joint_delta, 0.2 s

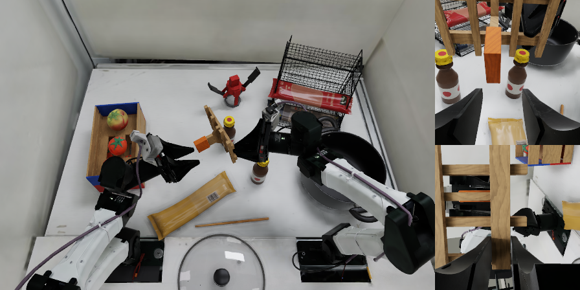R joints 30 73 42 16 -45 76, 230 -6 244, 24 95 -18, 1 -18 -98, 18. L joints -15 42 17 35 49 -15, 212 111 240, 43 -90 13, -90 -41 12, 40. Camera -155 46 951, 49 -1 -87, 0 -100 1

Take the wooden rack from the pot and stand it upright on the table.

R507497492531496502482 L472533521541452510499
